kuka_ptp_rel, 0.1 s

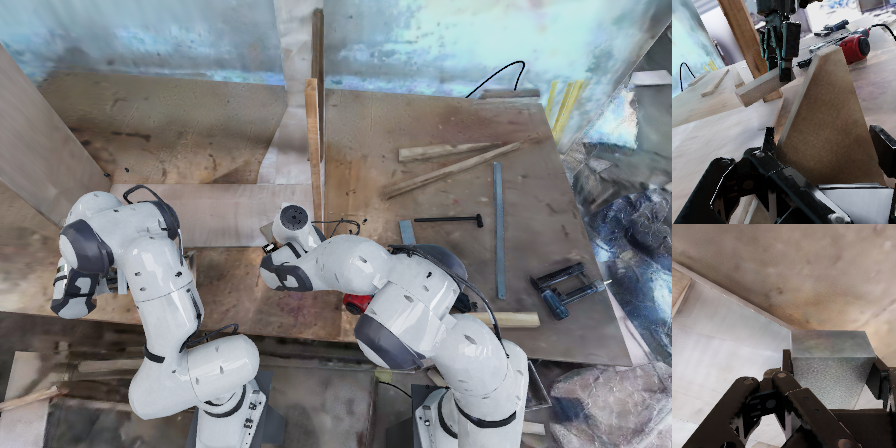R joints 71 31 -20 -114 18 164 -4, 450 231 101, 27 25 -93, -66 75 1, 55. L joints 26 48 38 -114 -61 58 12, 334 500 117, 27 -96 -8, -91 -23 -34, 73. Camera -116 17 1141, 54 3 -84, 8 -100 1

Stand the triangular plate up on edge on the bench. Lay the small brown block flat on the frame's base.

R: PTP_REL {A1 0.80, A2 2.54, A3 -1.57, A4 3.10, A5 -0.89, A6 -1.50, A7 5.94}
R: GRIP(14.9)
L: PTP_REL {A1 1.60, A2 1.44, A3 -0.75, A4 1.86, A5 0.27, A6 -0.86, A7 0.63}
L: GRIP(33.6)
